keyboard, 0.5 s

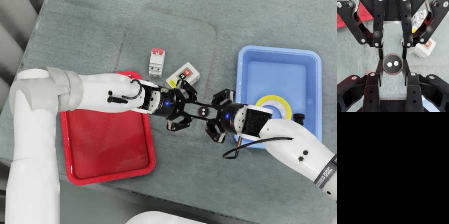R 101 1075 289, -48 81 34, 23 -25 94, 33. L 84 1094 298, 76 65 -1, 23 -26 94, 32. Camera 1237, 0 97 26, 100 0 0

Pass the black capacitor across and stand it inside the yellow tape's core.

R> a2 f2 s2 x33 L> f1 e1 z19
